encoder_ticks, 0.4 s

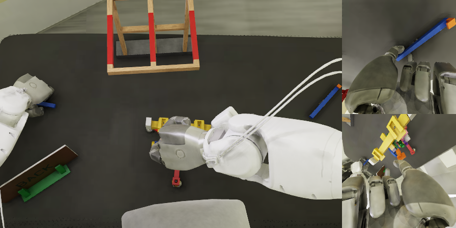R joints 141 -26 -46 119 -114 -14 6, 356 40 259, 44 19 -88, -2 -97 -22, 23, tips -48 -75 196, -45 -103 196, -28 -73 100, -8 -77 94, 10 -85 84. L joints 72 -55 -3 56 -125 5 16, 533 440 15, 5 25 -97, 99 -17 0, 21, tips -48 78 193, -46 106 190, -28 77 99, -7 79 94, 11 85 83. Camera 170 35 1015, 32 1 -95, 2 -100 0
3648,1755,1523,3406,750,1887,2120,23,-48,-75,196,-45,-103,196,-28,-73,100,-8,-77,94,10,-85,84,2864,1421,2018,2686,621,2099,2228,21,-48,78,193,-46,106,190,-28,77,99,-7,79,94,11,85,83

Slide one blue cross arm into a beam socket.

3648,1755,1523,3406,750,1887,2120,25,-48,-76,196,-44,-103,195,-28,-73,99,-8,-77,94,10,-85,84,2861,1425,2017,2680,621,2096,2227,15,-46,80,192,-46,104,190,-28,77,99,-7,79,94,11,85,83
